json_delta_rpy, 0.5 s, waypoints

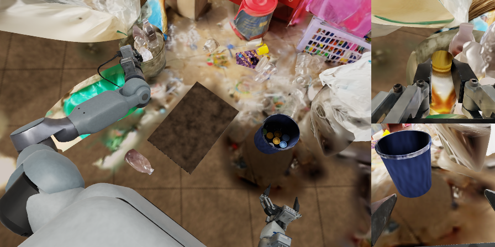R 377 -264 218, 89 13 -44, 14 -99 0, 101. L 505 572 220, 57 71 -41, 80 -60 8, 20. Camera 141 6 1193, 23 17 -96, 59 -81 0

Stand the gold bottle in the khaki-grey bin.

{"right": {"position": {"x": 0.0, "y": -0.2, "z": -0.2}, "rotation": {"roll": 0.0, "pitch": 0.1, "yaw": -0.1}}, "left": {"position": {"x": 1.2, "y": 0.7, "z": 0.4}, "rotation": {"roll": -0.2, "pitch": 0.2, "yaw": 0.2}, "grip": 0.42}}
